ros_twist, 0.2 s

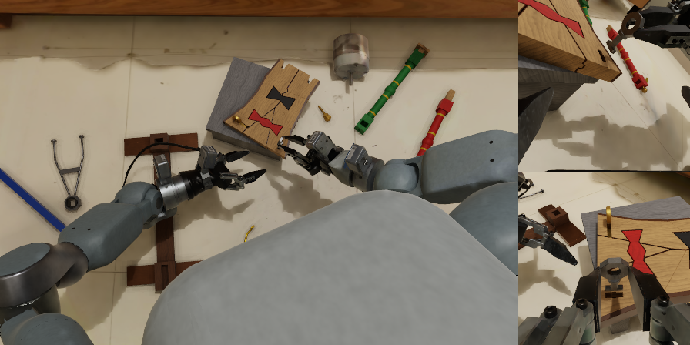R 345 -164 170, 71 49 -50, 57 -82 -1, 24. L 336 -91 136, -2 -98 -21, -73 -13 67, 100. Camera 93 13 1203, 20 -9 -98, -41 -91 0

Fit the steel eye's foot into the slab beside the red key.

right_twist: {linear: {x: 0.001, y: 0.000, z: -0.021}, angular: {x: -0.01, y: -0.01, z: 0.01}}
right_gripper: {position: 0.000}
left_twist: {linear: {x: 0.000, y: 0.000, z: 0.000}, angular: {x: 0.00, y: 0.00, z: 0.00}}
left_gripper: {position: 0.101}
